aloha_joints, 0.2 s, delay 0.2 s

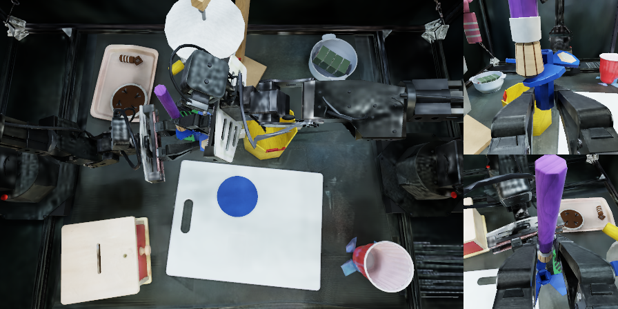R joints -5 2 9 -13 19 14, 57 82 284, 14 85 -51, 99 -15 2, 15. L joints 7 8 63 -1 -78 1, 52 55 186, 12 -99 10, -99 -12 -1, 18. Camera -117 2 721, 24 -2 -97, -1 -100 1
[0.120, 0.138, 1.094, -0.009, -1.361, 0.009, 0.26, -0.092, 0.035, 0.158, -0.230, 0.333, 0.253, 0.22]

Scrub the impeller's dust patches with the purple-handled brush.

[0.117, 0.138, 1.094, -0.022, -1.363, 0.014, 0.00, -0.092, 0.048, 0.128, -0.219, 0.357, 0.242, 0.00]
